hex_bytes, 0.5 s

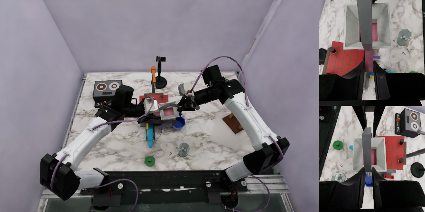R 97 648 430, -87 49 -4, -17 -23 96, 12. L -11 705 426, 87 43 24, 15 22 -96, 16. Camera 954, 1 83 56, 100 -2 0

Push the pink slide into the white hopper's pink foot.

8187EF81581C8277F2FFF800800800800800800996
